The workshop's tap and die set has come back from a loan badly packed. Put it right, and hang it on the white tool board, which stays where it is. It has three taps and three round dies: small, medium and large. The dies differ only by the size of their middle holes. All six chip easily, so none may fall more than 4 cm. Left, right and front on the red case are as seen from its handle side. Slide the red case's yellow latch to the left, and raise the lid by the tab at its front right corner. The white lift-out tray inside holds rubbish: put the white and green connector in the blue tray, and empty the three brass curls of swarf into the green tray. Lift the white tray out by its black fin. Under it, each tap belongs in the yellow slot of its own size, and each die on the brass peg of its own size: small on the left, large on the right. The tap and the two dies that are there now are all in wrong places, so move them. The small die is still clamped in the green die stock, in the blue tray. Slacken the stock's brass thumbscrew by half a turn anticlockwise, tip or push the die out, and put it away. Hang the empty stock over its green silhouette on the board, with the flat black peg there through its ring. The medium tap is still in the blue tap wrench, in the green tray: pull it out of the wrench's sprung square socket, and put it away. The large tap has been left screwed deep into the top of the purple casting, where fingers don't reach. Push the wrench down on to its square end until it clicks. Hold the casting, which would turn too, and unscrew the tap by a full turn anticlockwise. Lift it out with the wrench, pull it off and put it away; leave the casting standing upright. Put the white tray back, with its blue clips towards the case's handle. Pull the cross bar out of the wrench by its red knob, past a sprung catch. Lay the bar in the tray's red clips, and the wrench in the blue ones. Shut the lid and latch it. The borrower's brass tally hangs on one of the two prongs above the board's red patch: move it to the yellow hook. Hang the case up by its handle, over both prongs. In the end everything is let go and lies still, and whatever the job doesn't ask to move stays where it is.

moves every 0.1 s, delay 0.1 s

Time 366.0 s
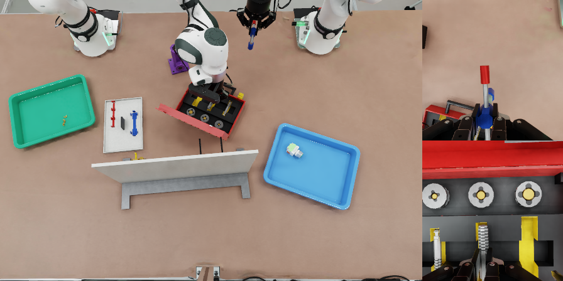C571 R495758382497600493410501544013e414623439 L534703424500600500598500482021e630600488

R506512501509500497490
R506511501506500498490
R506510502504500499490
R506510502504500499490
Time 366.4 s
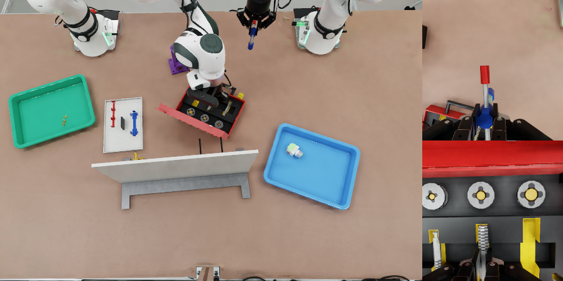C571 R496758381500600497410501544013e414624437 L534703424500600500598500482021e630600488

R506510502504500499490
R505510501503500500490
R504509500
R503508500
